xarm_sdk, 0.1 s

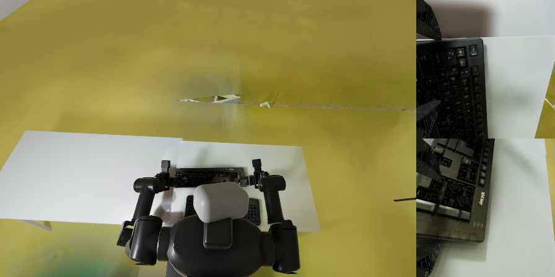R 493 -175 20, 39 46 -80, 33 -88 -35, 92. L 470 205 21, 48 -38 -79, -15 -92 35, 92. Camera -111 40 1378, 56 0 -83, 4 -100 3
right.set_servo_cartesian([493.0, -174.8, 20.5, -156.5, -29.6, 8.3])
right.set_gripper_position(850)
left.set_servo_cartesian([469.8, 205.2, 20.8, 155.9, -30.1, 3.6])
left.set_gripper_position(850)

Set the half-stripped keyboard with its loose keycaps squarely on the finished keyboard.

right.set_servo_cartesian([492.2, -162.3, 28.6, -155.5, -30.0, 8.4])
left.set_servo_cartesian([470.7, 194.2, 29.4, 154.9, -30.3, 3.8])
